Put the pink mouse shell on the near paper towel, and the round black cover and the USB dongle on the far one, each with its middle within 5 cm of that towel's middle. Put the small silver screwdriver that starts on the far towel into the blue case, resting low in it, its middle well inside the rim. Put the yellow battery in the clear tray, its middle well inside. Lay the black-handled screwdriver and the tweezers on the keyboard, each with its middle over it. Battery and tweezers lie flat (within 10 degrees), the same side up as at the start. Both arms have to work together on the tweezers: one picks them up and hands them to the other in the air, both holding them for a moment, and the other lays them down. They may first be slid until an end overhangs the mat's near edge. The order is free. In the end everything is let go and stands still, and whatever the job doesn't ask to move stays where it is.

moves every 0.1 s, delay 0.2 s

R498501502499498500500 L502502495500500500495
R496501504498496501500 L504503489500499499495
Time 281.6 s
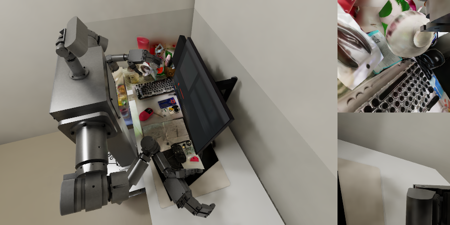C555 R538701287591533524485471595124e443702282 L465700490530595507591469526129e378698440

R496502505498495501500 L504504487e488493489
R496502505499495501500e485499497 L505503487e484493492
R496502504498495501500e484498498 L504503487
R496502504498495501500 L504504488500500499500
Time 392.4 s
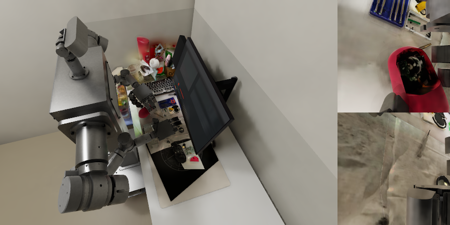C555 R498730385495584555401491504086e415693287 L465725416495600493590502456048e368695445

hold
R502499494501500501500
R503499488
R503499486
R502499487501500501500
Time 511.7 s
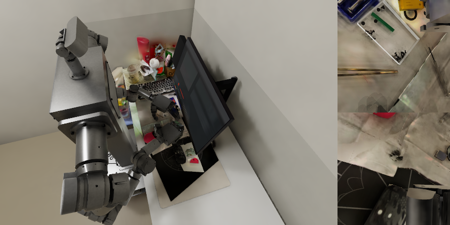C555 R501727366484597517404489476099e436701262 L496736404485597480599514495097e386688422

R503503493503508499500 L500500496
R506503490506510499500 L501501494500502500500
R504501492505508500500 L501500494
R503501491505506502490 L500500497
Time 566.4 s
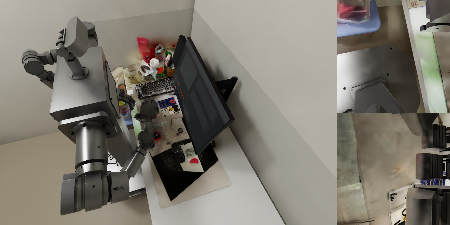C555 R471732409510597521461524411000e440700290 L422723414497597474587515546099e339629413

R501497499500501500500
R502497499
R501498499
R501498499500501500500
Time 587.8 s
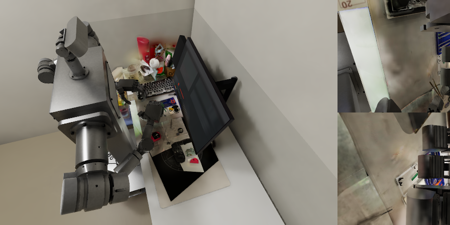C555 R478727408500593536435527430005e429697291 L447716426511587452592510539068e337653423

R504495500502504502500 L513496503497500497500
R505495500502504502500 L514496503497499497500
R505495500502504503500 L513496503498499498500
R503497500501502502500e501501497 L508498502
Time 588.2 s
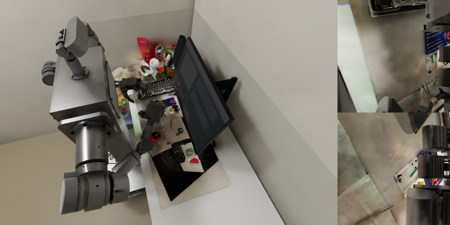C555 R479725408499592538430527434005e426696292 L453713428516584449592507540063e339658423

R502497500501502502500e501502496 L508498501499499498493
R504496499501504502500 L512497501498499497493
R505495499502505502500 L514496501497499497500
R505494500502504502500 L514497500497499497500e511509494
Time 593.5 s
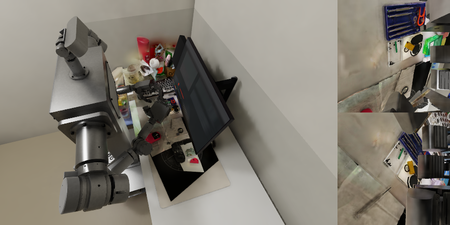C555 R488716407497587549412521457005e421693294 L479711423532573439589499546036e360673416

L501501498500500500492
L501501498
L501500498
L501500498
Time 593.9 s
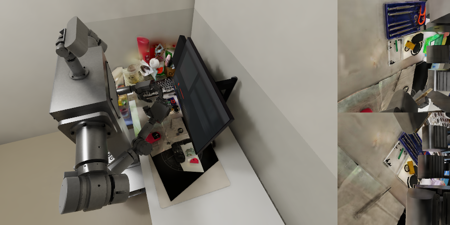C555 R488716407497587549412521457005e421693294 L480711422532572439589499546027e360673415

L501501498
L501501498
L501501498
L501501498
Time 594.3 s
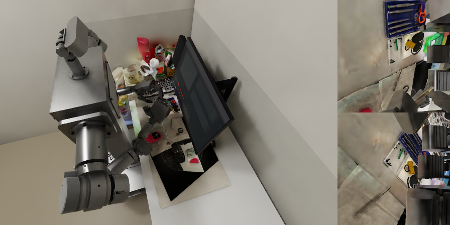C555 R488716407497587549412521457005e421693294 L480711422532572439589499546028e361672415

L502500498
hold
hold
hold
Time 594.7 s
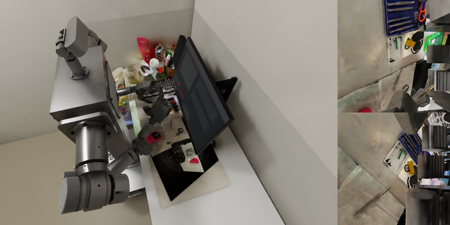C555 R488716407497587549412521457005e421693294 L481711421532572439589499546028e361672414

hold
L501498500
L502496500
L502498500500500500487
L501500500500500500487
L500500500500500500505
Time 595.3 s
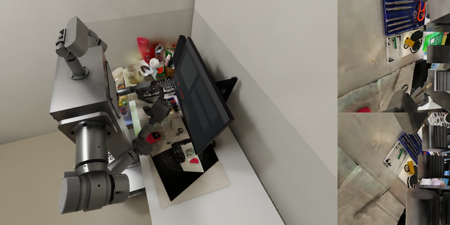C555 R488716407497587549412521457005e421693294 L481711421532573439589499546020e361672414

hold
hold
hold
L500500500500500500485
L500500500500500500485
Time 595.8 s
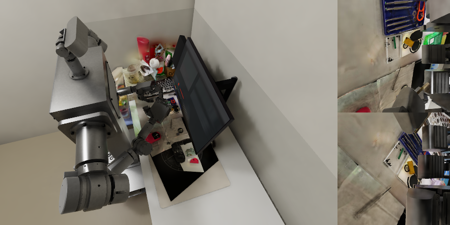C555 R488716407497587549412521457005e421693294 L482711421532573439589499546013e361672414

hold
hold
hold
hold
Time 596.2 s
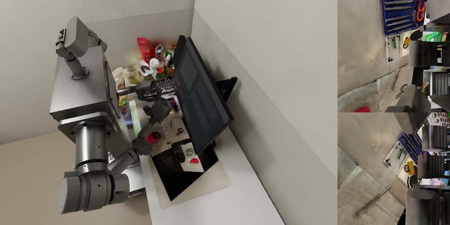C555 R488716407497587549412521457005e421693294 L482711421532573439589499546000e361672414

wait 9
L500499501
L499499502
L499499502
L499499502
hold
hold
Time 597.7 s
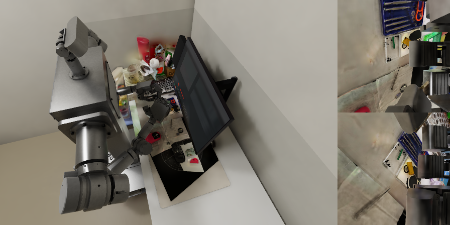C555 R488716407497587549412521457005e421693294 L482710421532572439589499545000e361672414

hold
hold
R500500500500500500524
R500500500500500500524
R500500500500500500509
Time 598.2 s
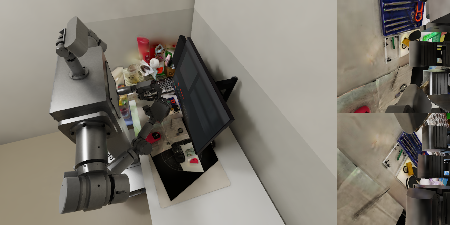C555 R488716408497587549412521457005e421693295 L482710421532572439589499545000e361673415

hold
hold
hold
R502501496500500500511
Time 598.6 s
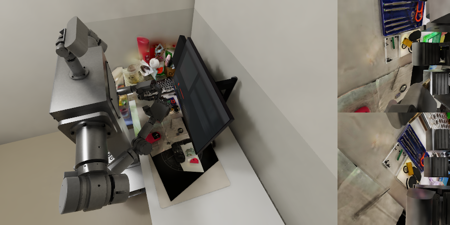C555 R488716408497587549412521457026e421693295 L482710421532572439589499545000e361673415

R504503493500500500511
R504503493500500500505
R503503493
R503502493
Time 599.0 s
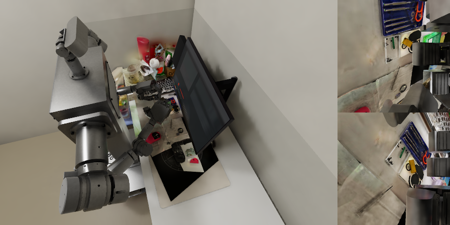C555 R488717406497587549412521457034e421694293 L482710421532572439589499545000e361672415

R503502494
R502502496
R502502496
R502501496
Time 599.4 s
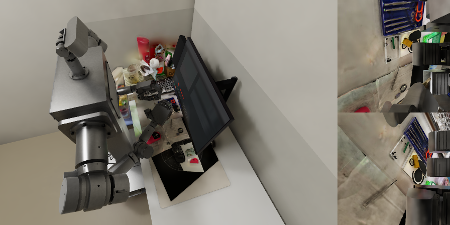C555 R490718403497588548412521457035e422695291 L482710421532572439589499545000e361672415

R502501496
R502501497
R502501497
R502500497
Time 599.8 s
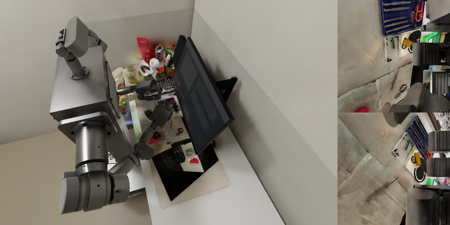C555 R491719402497588548412521457035e422695290 L482710421532572439589499545000e361672415

R502500497
R501501498
R501501498
R501501498
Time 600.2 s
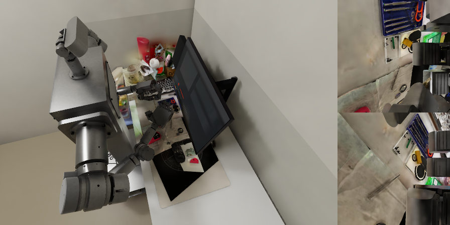C555 R491719400497587548412521457035e423696289 L482710421532572439589499545000e361672415

hold
R501500498
R501500498
R501501498
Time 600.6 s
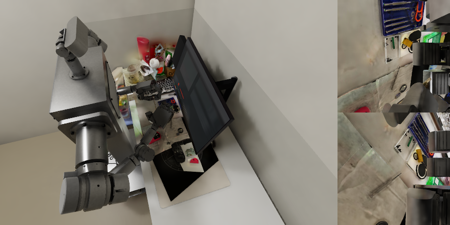C555 R492720399497588548412521457035e423696288 L482710421532572439589499545000e361672415

R501501498
R501500498
R501500498
R501501498
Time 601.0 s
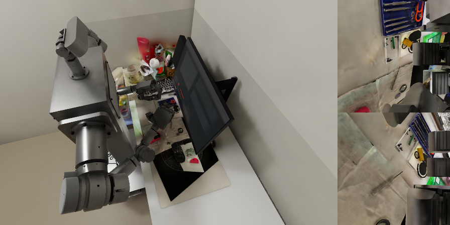C555 R492720399497588548412521457035e423696288 L482710421532572439589499545000e361672415

hold
hold
hold
hold
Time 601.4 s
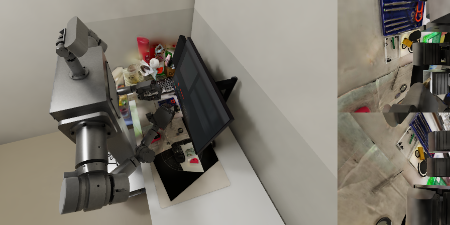C555 R493720398497588548412521457035e423696287 L482710421532572439589499545000e361672414

R500497495 L498500504500498500500
R501495489499501500500 L496500508501496501500
R501496487 L496499510502496501500
R501496487 L496499510501496501500
R501495487499501500500 L496499510501496502500
R501496487 L496499510501496502500
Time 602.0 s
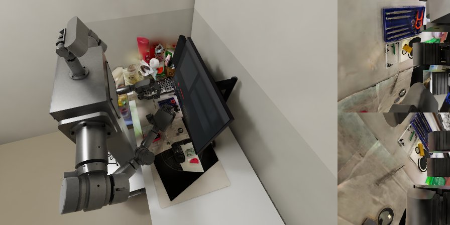C555 R493719394498588548412521458035e423697283 L480710424534574441587499549000e361671413

R500496487498501500500 L496499510501496501500
R500496488 L496500509501496501500
R501496487499500500511 L496500509501496501500
R501496487498500500511 L495499510502496501500
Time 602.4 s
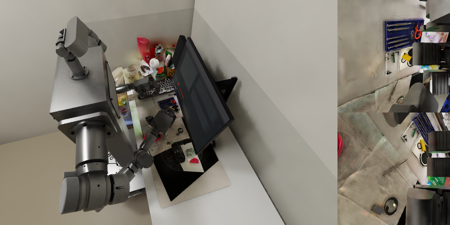C555 R494716388499589546411520459035e425699275 L478709429536575445584500555000e360667411

R501496487498501499505 L495499510502496501500
R501496487 L496499510501496502500
R501495486 L496499510501496502500e496495499
R501495486499500500500 L496499510501496501500e496496500
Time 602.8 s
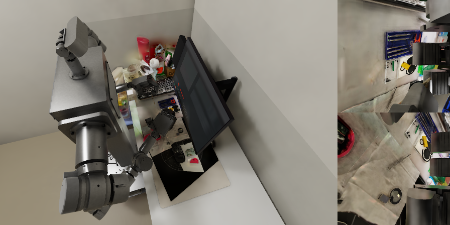C555 R494714382500590544411520459044e427700268 L477709433538577449580500560000e360665409

R501495487498501500500 L496499510501496501500
R500496488 L496500509501496501500
R500497488499500500500 L496500509501496501500
R501497487 L496500510501496501500
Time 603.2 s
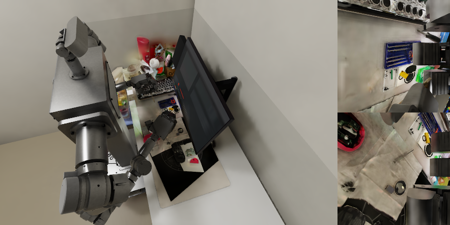C555 R495712377500590543411519460044e429700261 L475709437539579453577500564000e360663408

R501497486498500500500 L495500510501496501500
R501497486e512499482 L496501510501496501500
R501497487498499500500 L496501511501496502500
R503498486497500499500 L496500511501496501500
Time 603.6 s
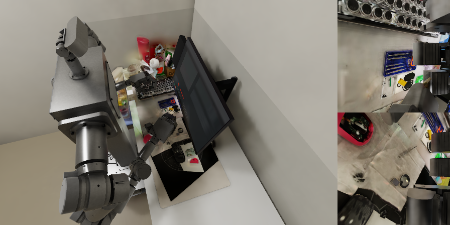C555 R495711372500591541410518459044e431699255 L473708441541580456573500568000e360661406

R501497486e503496487 L496501510501496501500
R501497487499500499500e500496489 L496500509501497501500
R501498488499499500517 L496501508501497501500e498500501
R501499487498499500517 L497503509501497501500
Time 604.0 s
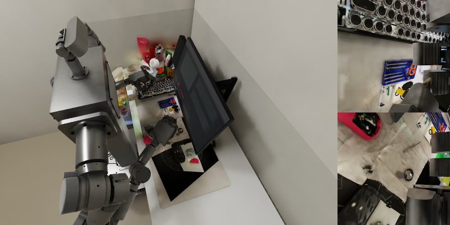C555 R495710366500592539410517459045e436698248 L472709445542581460569501572000e362659404

R501500486498499500507 L497503509501498501500
R501500486498499500500 L497502508501498501500
R501499486498499499500 L497502508500497501500
R501499486498499499500 L497503509500497501500
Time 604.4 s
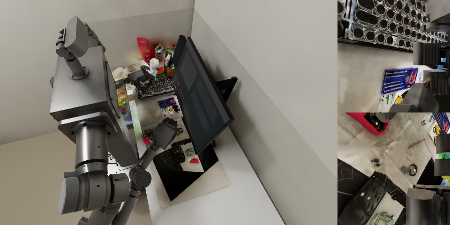C555 R496709360500593537411517457060e439696241 L470710449542583463566500575000e361659404

R501499486498498500500 L497503509501497500500
R501499487 L497502508
R502500487499499499500e500493489 L497503508500498501500
R501500487498499499500 L498504508
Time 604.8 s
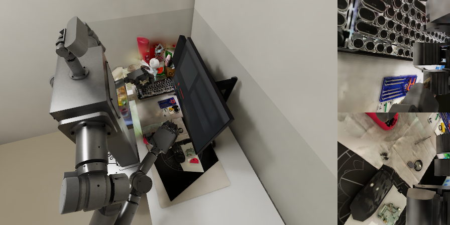C555 R496709354500594534412516455060e442693234 L469711453543584466562500578000e363659404

R501499486 L498504507501498500500
R501500486498499500500 L498504507501498500500
R501500486 L497504508500498501500
R502499486498498500500 L497504508
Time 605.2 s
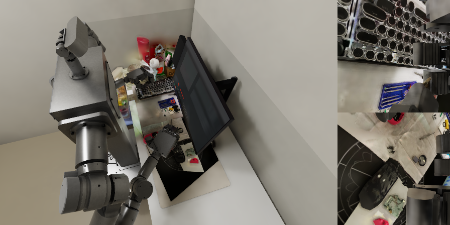C555 R497708349500595533413516454060e442690229 L468712456543584467561500579000e363660404

R501500486 L498504508501498501500
R501500487498499499500e499491490 L498503507e507501497
R500500493 L497504509500498500500
L497506511500497501500
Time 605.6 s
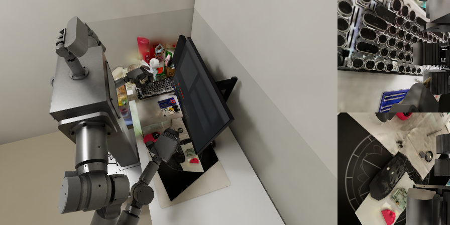C555 R498708343500596529414515451060e444686223 L467714459543585469559500581000e364661404

L497505510501497501500
L497504509
L497505508500498500500
L498504507
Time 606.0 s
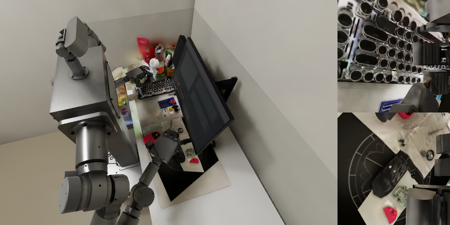C555 R498708341500596529414515451060e444685222 L465716464543586471555500583000e367662403

L498503506500499500500
L498503505501498501500e507500497
L499503505e508500496
L499502505
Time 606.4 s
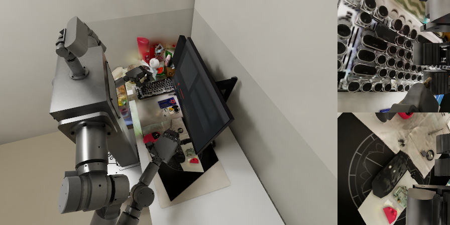C555 R498708341500596529414515451060e444685222 L464717467544586472554500584000e367664404

L498502505500499500500
L499502504
L499502504500499500500
L499502504
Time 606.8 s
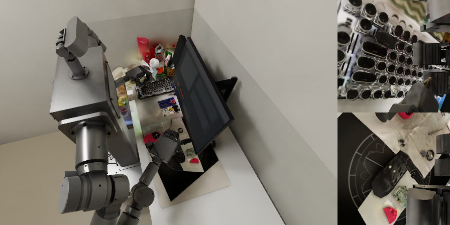C555 R498708341500596529414515451060e444685222 L464718469543586474552500585000e369664403

L499502503500499501500
L499502502
L499502502
L500501502
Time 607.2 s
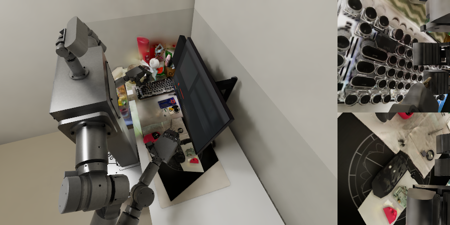C555 R498708341500596529414515451060e444685222 L463719470543586474551500586000e370665403

L500501503500499500500e506500498
L499501502e506500497
Re495501503 L499501502
Re495501503 L499501502
